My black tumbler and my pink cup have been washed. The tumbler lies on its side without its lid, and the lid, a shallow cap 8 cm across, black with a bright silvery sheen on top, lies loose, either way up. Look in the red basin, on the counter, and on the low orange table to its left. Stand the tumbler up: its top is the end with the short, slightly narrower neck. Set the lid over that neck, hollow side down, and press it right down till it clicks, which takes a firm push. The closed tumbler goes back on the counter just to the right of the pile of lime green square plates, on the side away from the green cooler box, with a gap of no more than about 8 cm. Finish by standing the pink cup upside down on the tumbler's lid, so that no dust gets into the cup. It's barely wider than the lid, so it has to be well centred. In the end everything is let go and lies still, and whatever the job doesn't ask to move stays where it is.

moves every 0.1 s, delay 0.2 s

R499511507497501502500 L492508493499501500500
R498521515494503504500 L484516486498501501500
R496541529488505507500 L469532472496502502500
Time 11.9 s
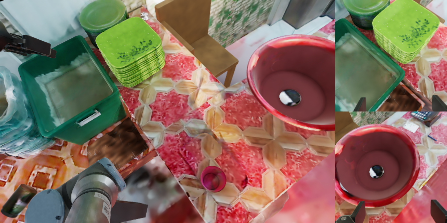C563 R623583298510586550598500480087 L405588342511589544598499478087

R495558541483508510500 L456545460495503502500
R494573551479510512500 L445556450494504503500
R493582558476512514500 L438563443493504503500
R493588562474513515500 L435567440493504503500
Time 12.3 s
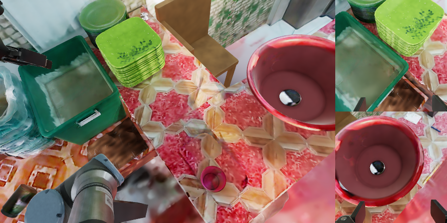C563 R622591304507591542597503477087 L398595336510590542597500477087

R493591563473514515500 L434569438493505502500
R493592564473515515500 L433570437494505501500
R492592564473516515500 L433571437494505500500
R492593564472518515500 L433571436495506499500
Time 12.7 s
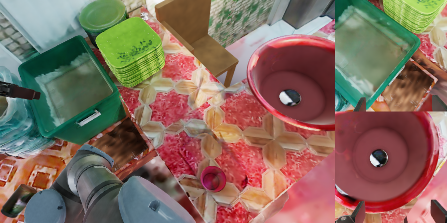C563 R621612319499598522594508466087 L382610323509593536596501473087

R492593565472518515500 L433571436495506499500
R492593565472519514500 L433571436496506498500
R492593565472520514500 L432571436497506497500
R492593564472520513500 L432571436498506497500
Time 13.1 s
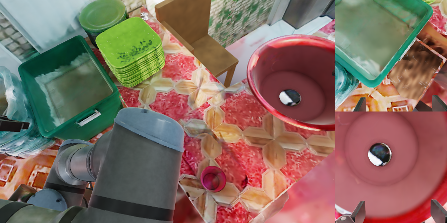C563 R618634334488599499587510451087 L366627308511594531595500469087

R492592563472521513500 L432571436499506497500
R490587551476518511500 L432571436501506496500
R488582539480515509500 L433571436502506496500
R488567522486510506500 L433571436503506496500
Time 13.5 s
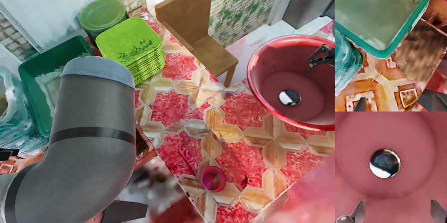C563 R616655350476595480576506436087 L349644293514595528593497464087

R488554509491506504500 L433571436504506496500
R491536502495503502500 L433572436505506496500
R494522500 L432572436506506496500
R496513499 L431572436507506497500
